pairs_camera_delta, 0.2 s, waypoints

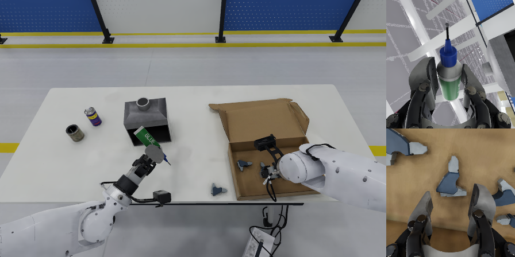R 280 164 791, -9 28 96, 95 -26 16, 55. L -112 67 645, 58 -73 37, -39 16 91, 34. Camera 774, -2 -58 -81

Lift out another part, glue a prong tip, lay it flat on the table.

R: position x=+1 y=+7 z=+11 rotation rx=+0.1 ry=+0.0 rz=+0.0 grip=+1 | L: position x=+0 y=+0 z=+0 rotation rx=+0.3 ry=+0.1 rz=+0.1 grip=-34
